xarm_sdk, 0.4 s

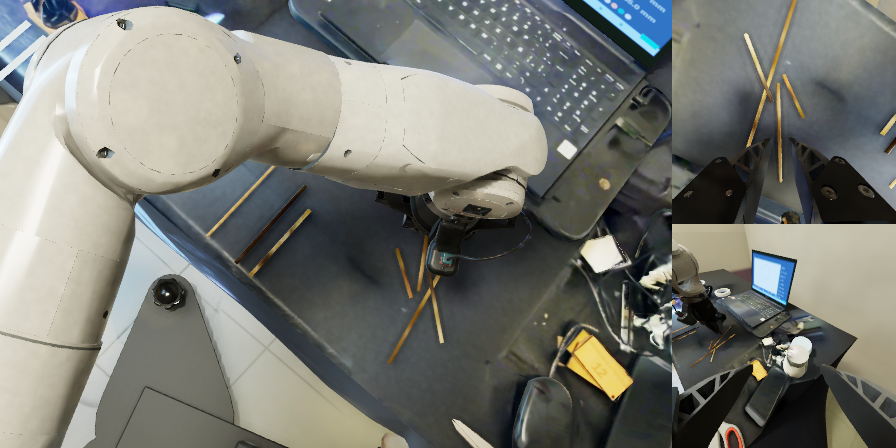R 250 -417 250, 76 26 -60, 35 -94 3, 82. L 408 -51 36, 0 0 -100, -13 99 0, 19. Camera 138 50 862, 27 1 -96, 32 -94 8
right.set_servo_cartesian([250.1, -416.9, 249.8, 177.4, -53.1, 22.3])
right.set_gripper_position(850)
left.set_servo_cartesian([408.4, -51.2, 35.9, -179.8, 0.1, -172.4])
left.set_gripper_position(197)

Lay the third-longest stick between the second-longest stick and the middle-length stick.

left.set_servo_cartesian([409.2, -54.3, 34.9, -179.6, 0.5, -171.8])
left.set_gripper_position(201)
